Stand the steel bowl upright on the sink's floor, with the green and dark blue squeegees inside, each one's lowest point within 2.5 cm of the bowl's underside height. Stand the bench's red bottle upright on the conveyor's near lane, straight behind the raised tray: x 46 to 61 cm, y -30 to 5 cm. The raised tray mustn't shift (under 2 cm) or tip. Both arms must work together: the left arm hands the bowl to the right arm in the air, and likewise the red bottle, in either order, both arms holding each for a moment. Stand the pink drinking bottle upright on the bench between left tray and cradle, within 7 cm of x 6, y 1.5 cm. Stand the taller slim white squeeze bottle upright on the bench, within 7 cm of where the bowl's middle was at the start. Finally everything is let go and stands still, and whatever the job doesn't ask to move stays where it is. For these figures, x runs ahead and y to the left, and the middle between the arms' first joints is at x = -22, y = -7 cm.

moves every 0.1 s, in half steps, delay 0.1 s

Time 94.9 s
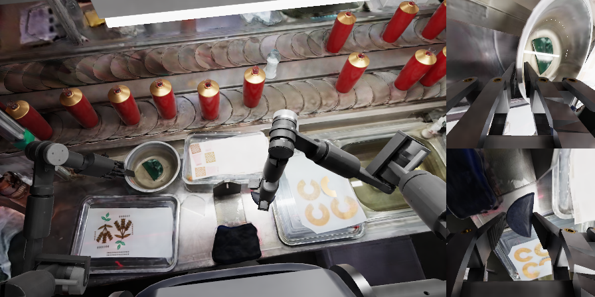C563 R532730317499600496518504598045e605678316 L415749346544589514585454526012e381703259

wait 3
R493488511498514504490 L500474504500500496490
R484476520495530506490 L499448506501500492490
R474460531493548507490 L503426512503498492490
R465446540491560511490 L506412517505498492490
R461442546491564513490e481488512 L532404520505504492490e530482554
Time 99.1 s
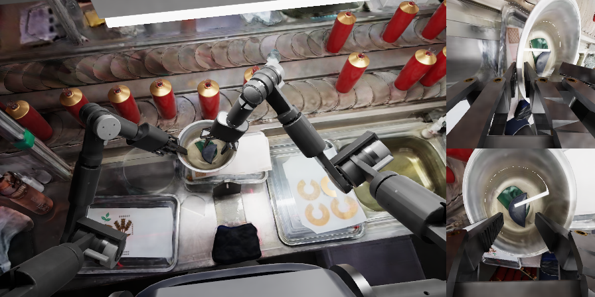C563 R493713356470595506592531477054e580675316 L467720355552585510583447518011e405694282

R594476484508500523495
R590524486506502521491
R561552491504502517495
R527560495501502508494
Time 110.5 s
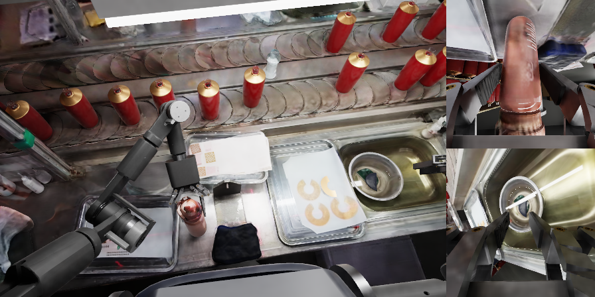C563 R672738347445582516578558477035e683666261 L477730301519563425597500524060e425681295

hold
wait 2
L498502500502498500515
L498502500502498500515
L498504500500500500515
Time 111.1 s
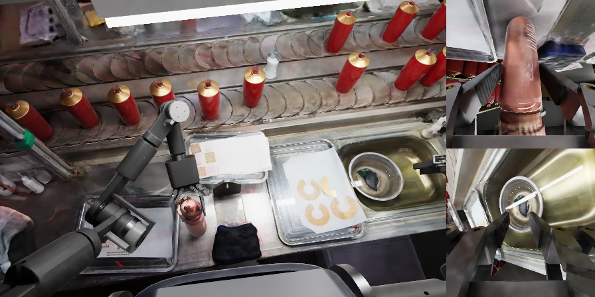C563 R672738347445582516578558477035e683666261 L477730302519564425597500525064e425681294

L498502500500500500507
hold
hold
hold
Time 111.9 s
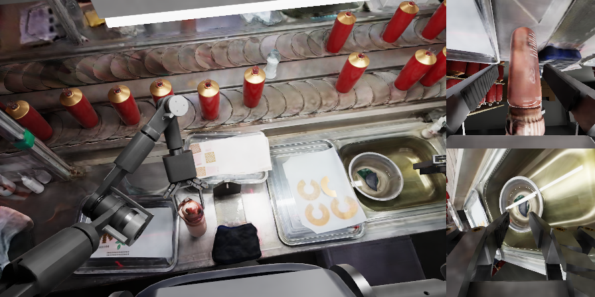C563 R672738347445582516578558477035e683666261 L474729308518564425597501524072e423676299

L421488578526508505500e438456537
L382506568541514509500
L377518555544518505500
L374522549544516507500
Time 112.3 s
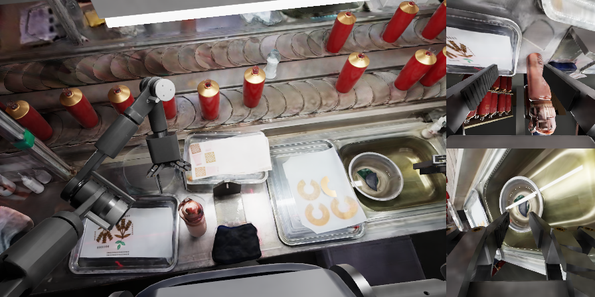C563 R672738347445582516578558477035e683666261 L457727324511579439599499516072e411669304

L371522540542518505500
L368524530538520504500
L365526518534520502496
L364528507530522499500
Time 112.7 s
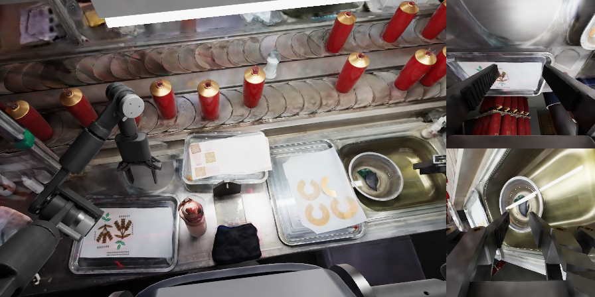C563 R672738347445582516578558477035e683666261 L431731332502593465600498500072e389676297

L362530497525522497490
L362530489521522496492e394524416
L363528483518520498488e401520411
L368528478517520496493
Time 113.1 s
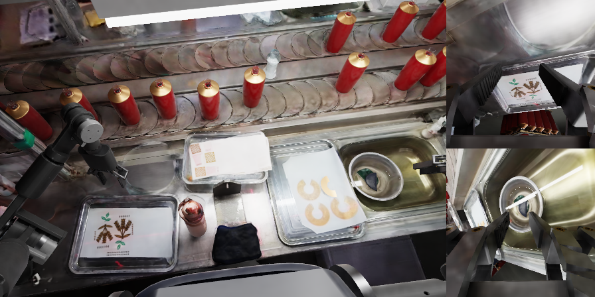C563 R672738347445582516578558477035e683666261 L404736332500598482598497481061e365680282

L366520471512518497492
L367514465508514499500
L375506462506510501500e433488416
L378502459504508502500e444488421
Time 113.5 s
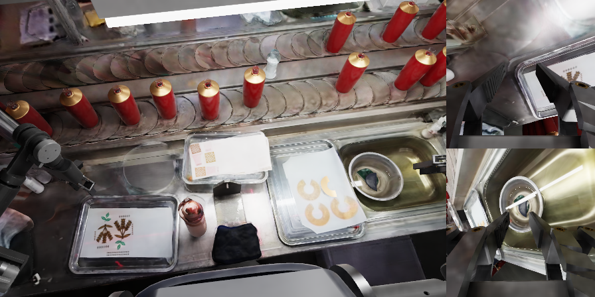C563 R672738347445582516578558477035e683666261 L378740327501600491594496467053e347678265

L386496459502506500500
L384488457500502500500
L391462468504496500500
L399440481510488499500
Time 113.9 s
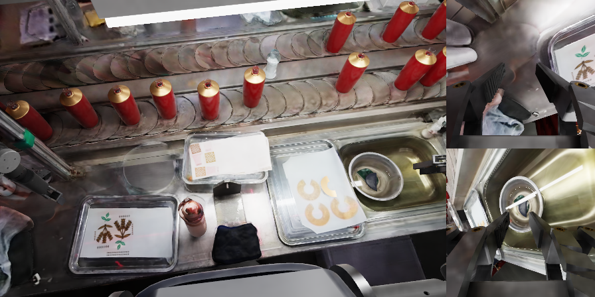C563 R672738347445582516578558477035e683666261 L356737320501600494593496463053e336674250

L415420501514484498500e478478463
L424410512516480498500e488486481
L442434550514496498500
L448462575508512499500
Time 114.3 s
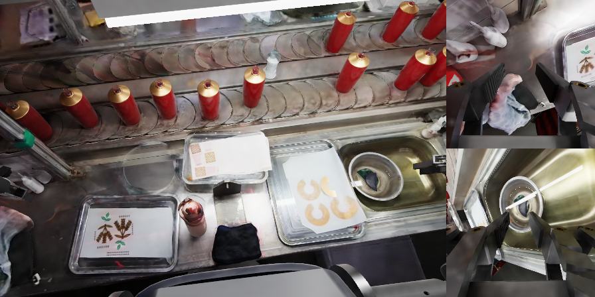C563 R672738347445582516578558477035e683666261 L339723320504600503596497471053e331668244

L462480572504516500500
L473492563502516500500
L488498535500510500500e510496535
L499496512e508506515
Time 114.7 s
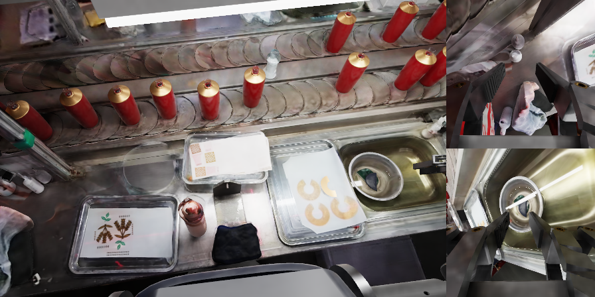C563 R672738347445582516578558477035e683666261 L332720333504600505592498461053e330662253

L506500503
hold
hold
L491514507504508498500
L482528514511518495500
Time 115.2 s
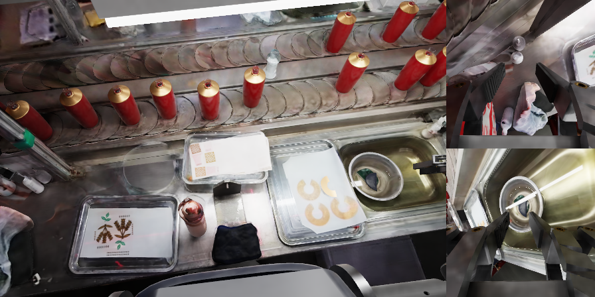C563 R672738347445582516578558477035e683666261 L331720335505600506591498459053e331663254

L489550507506512497500
L498566502
L506572501
L508570501
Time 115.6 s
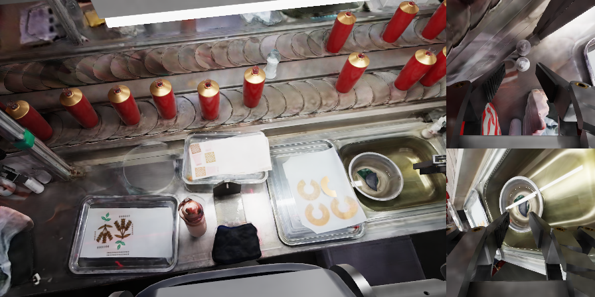C563 R672738347445582516578558477035e683666261 L329729338507599510588499453053e332666252

L508562501e524534501
L508552501e522532502
L508530501500500498460
L504510498500500498460
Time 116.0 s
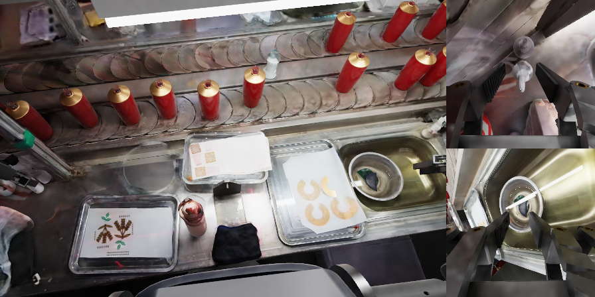C563 R672738347445582516578558477035e683666261 L331741338507599510588499453047e335672252

L500500500500500500460
L500500500500500500468
L500500500500500500469
L500500500500500500470
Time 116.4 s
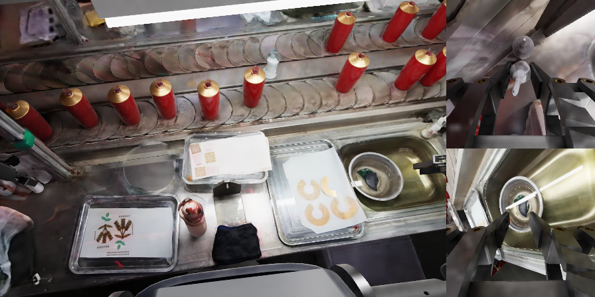C563 R672738347445582516578558477035e683666261 L331741338507599510588498453031e335672251

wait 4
L498478484
L495456469498500502490
L516460441491498505490
L543474418487498507490
L572488429483500508490
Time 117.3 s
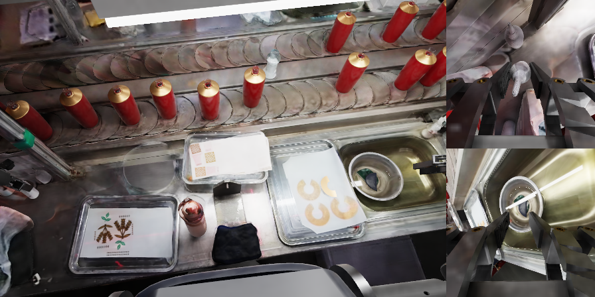C563 R672738347445582516578558477035e683666261 L334735329505600505589498454031e334672248

L591494443479500508490e534538524
L607496481485502504490e551546550
L617498513492500501490
L613498532
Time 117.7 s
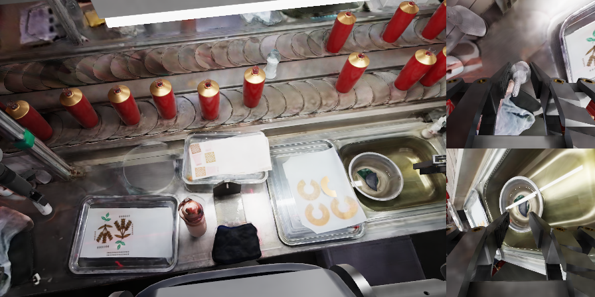C563 R672738347445582516578558477035e683666261 L352734319500600492590496456031e340678252

L610496546
L609498550504504498490e573532566
L611498552506504499490e580532563
L619502553506502497490
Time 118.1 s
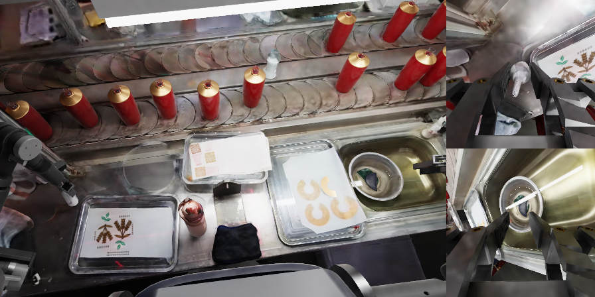C563 R672738347445582516578558477035e683666261 L373734327499600492590497456031e352684265

L620502557508504497490
L619502555510506497490
L619502555512506497490
L621504551512506497490e588520538
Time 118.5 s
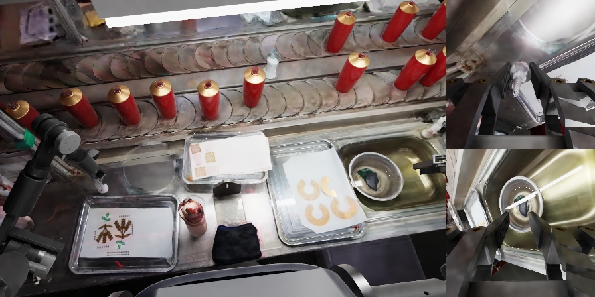C563 R672738347445582516578558477035e683666261 L397735339500600499589499454031e367687275

L622504547511506495490e593520534
L626506540507510491490
L623508534505512490490
L598510525505510492490
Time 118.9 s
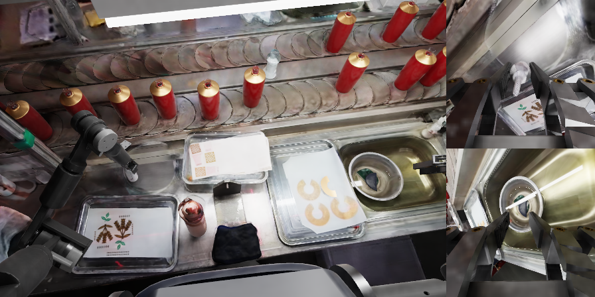C563 R672738347445582516578558477035e683666261 L422736348505600506586499449031e383690282

L573512516505508494490
L541516509e532510499
L524518503e525510495
L514520500
